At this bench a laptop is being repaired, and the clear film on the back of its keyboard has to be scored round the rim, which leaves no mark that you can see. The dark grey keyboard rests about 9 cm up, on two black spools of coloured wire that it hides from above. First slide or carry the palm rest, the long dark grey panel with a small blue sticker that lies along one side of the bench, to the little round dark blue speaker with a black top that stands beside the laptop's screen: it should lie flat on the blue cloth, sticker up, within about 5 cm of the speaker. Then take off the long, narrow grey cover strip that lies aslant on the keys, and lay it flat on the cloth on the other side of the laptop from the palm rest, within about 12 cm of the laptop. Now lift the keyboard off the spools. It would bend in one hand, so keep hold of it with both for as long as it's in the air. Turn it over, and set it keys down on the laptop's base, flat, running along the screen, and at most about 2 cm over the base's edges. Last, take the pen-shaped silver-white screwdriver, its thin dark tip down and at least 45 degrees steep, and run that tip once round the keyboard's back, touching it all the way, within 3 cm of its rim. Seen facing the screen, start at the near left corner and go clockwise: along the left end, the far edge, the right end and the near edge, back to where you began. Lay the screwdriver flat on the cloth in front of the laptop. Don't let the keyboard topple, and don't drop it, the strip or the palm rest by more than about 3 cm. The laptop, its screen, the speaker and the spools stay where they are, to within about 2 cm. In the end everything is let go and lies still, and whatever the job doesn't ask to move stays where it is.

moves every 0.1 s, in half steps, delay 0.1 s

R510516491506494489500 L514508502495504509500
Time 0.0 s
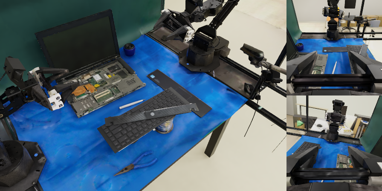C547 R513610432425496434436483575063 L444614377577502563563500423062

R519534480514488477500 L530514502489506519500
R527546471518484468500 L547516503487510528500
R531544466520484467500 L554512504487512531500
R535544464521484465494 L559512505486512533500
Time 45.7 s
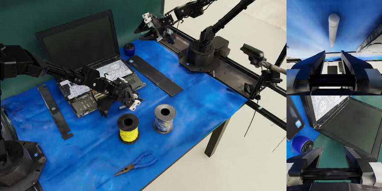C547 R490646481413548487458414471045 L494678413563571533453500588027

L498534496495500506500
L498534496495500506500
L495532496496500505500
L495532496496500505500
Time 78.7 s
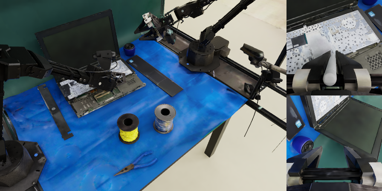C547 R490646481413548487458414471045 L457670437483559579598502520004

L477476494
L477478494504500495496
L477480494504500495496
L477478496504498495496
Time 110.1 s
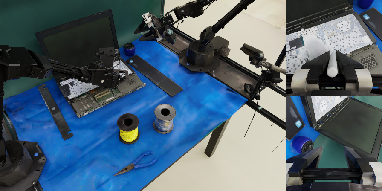C547 R490646481413548487458414471045 L460667437483558579598502519006

L475476495504498495494
L474476494504498495494
L473478495504496495494
L474476494505498497494
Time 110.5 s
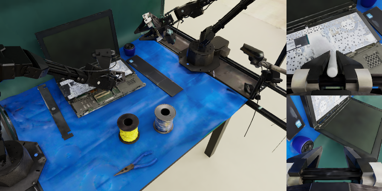C547 R490646481413548487458414471045 L456667435483558579598502519006

L474478494504498495494
L472478493
L474480494
L474480494
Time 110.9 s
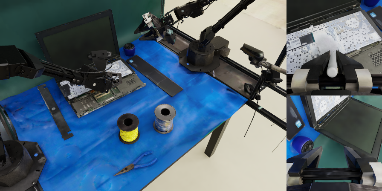C547 R490646481413548487458414471045 L453667433484558580598501519006

L475480495
L475482495
L475480495
L474482491
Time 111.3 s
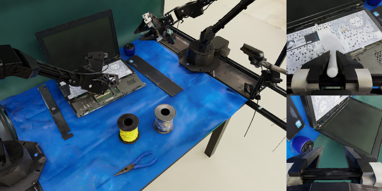C547 R490646481413548487458414471045 L450667431484558580598501519006

L472484493
L474484491
L472484493
L474484491
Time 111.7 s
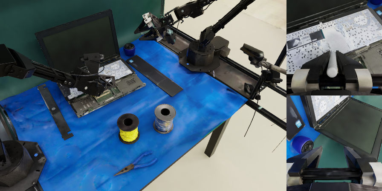C547 R490646481413548487458414471045 L447667429484558580598501519006

L472484493
L474486491
L477486494
L475486492
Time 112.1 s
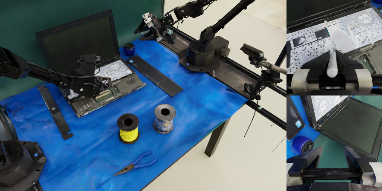C547 R490646481413548487458414471045 L444667427484558580598501519006

L474486491
L474488491
L474488491
L472488493
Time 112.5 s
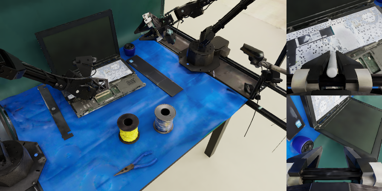C547 R490646481413548487458414471045 L441667425484558580598501519006

L474488491
L474488491
L474490491
L472490490
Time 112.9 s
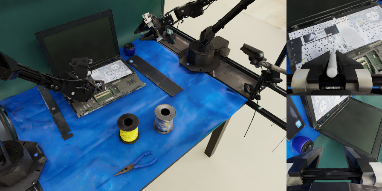C547 R490646481413548487458414471045 L438668423484558580598501519006

L475490492
L474490491
L474490491
L472492490
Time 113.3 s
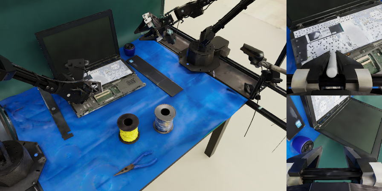C547 R490646481413548487458414471045 L435668421484558580598500519006

L472490490
L472492490
L472492490
L472492490
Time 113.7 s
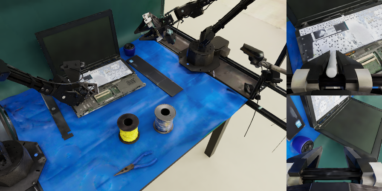C547 R490646481413548487458414471045 L431668419484558580598500519006

L473492488
L473494488
L476494491
L476494491
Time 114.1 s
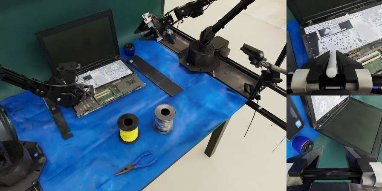C547 R490646481413548487458414471045 L428668416484558580598500519006

L474494491
L472494490
L473494488
L473494488
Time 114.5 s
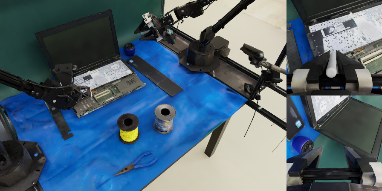C547 R490646481413548487458414471045 L425668414484558580598500519006

L473494488
L473496488
L476496491
L476496491
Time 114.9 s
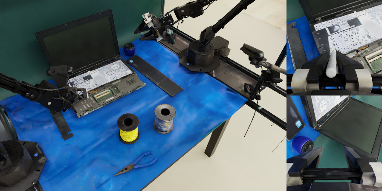C547 R490646481413548487458414471045 L422668412484557580598500519006

L475496490
L472498487
L472496487
L476498491
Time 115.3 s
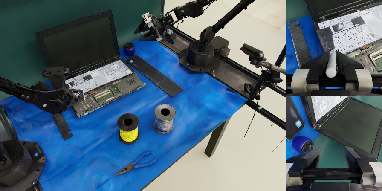C547 R490646481413548487458414471045 L419668410484557580598500519006

L483494502
L490492509
L491490514
L493488518
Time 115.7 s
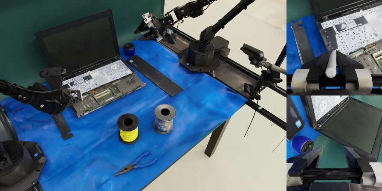C547 R490646481413548487458414471045 L417668410484558580598500519006

L496484520
L497484519
L501484514
L501486511
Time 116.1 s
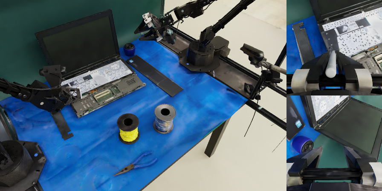C547 R490646481413548487458414471045 L416668412483558579598501520006

L502486510
L502486510
L501488508
L501488508
L502488507
L502490504
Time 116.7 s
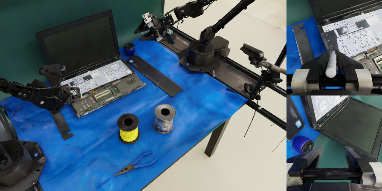C547 R490646481413548487458414471045 L416667413483558580598500520006

L500496503
hold
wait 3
L502498494493498499494
L502496488486500498494
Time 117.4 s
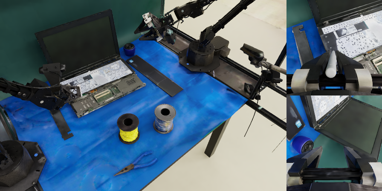C547 R490647481413548487458414471045 L416666413483558580598500521006

L505496488487500497494
L505496488485498496494
L507496485481498495494
L507494488484500494494
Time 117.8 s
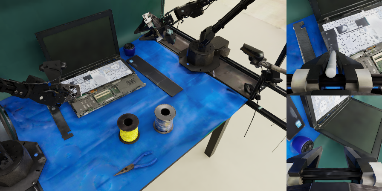C547 R490647481413548487458414471045 L417665411483566574598502520006

L506498489487500494494
L506500489487500494494
L506504492491500495494
L505508497
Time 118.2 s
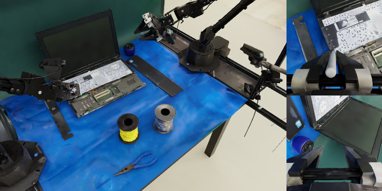C547 R490647481413548487458414471045 L417665409485571568598501521006

L504512498
L503516500
L501520498
L501522496
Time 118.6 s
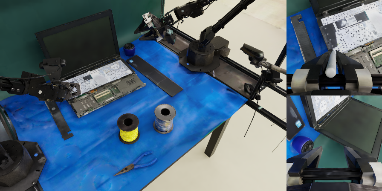C547 R490647481413548487458414471045 L418665410486571569598499521006

L499524494
L498526493
L496526492
L496526492495502503494
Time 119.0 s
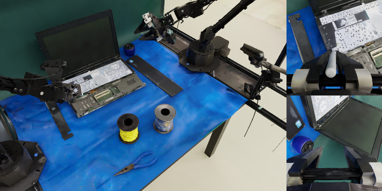C547 R490647481413548487458414471045 L418667410486571569598499521006

L496526492
L500500500500500500494
L500500500
hold
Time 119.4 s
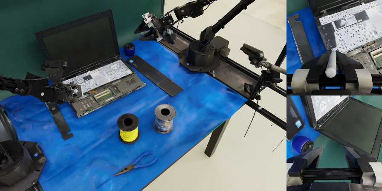C547 R490647481413548487458414471045 L418667410486570570598499521006

hold
L501504498500500500514
L501502498500500500507
L501504498
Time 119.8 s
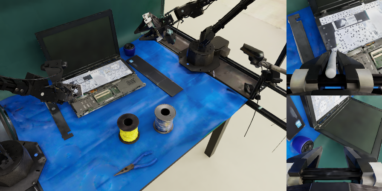C547 R490647481413548487458414471045 L418667410486570570598499521012

L501504498
hold
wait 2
L499498502502500501500
L498496506507502504500
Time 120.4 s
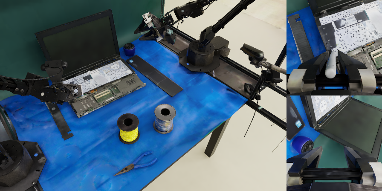C547 R490647481413548487458414471045 L418667410486570570598499521013

L498492509512502505500
L498492506511502506500
L499496502506502505500
hold
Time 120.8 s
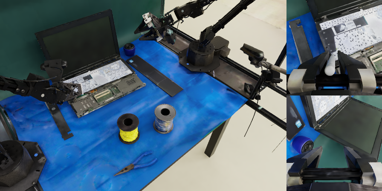C547 R490647481413548487458414471045 L418666412485565574598499521013

L498502496
L497504495
L497504495
L498502496
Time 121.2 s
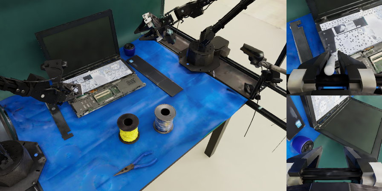C547 R490647481413548487458414471045 L418666412485565574598500520013

hold
hold
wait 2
L500500500500500500487
L500500500500500500487
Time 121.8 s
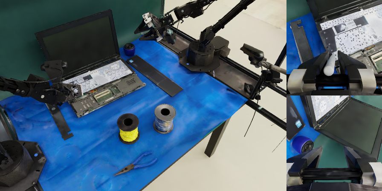C547 R490647481413548487458414471045 L418666412485565574598500520010

L500500500500500500494
L500500500500500500495
L500500500500500500495
L501498498506500502495
L500498497512500502495
L501498496516500503495
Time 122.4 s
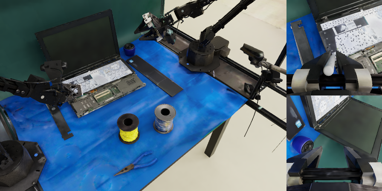C547 R490647481413548487458414471045 L418666412484563576598499521006

L502502494516502506495
L503504497513502506495
L501506498509502505495
L498506499
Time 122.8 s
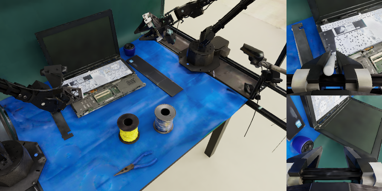C547 R490647481413548487458414471045 L418666411483556581598499521006

hold
hold
hold
hold
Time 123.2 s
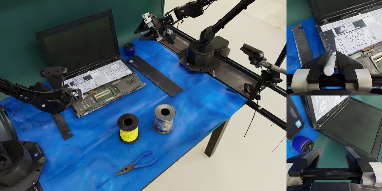C547 R490647481413548487458414471045 L418666411483555582598500520006

hold
L492504501
L485508503
L482512503
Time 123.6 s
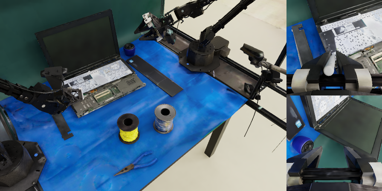C547 R490647481413548487458414471045 L418666411484555582598500519006

L480510512
L479508516
L479504519
L482502522
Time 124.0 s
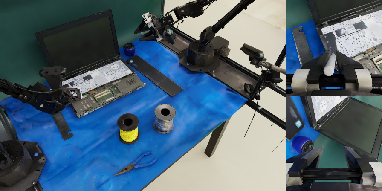C547 R490647481413548487458414471045 L416666413485554583598500518006

L485502518
L485502518
L483502520
L482502524
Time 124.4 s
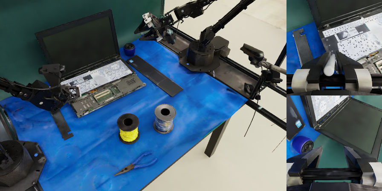C547 R490647481413548487458414471045 L415666416484554583598501519006

L481502526
L482502524
L482502524
L482502524
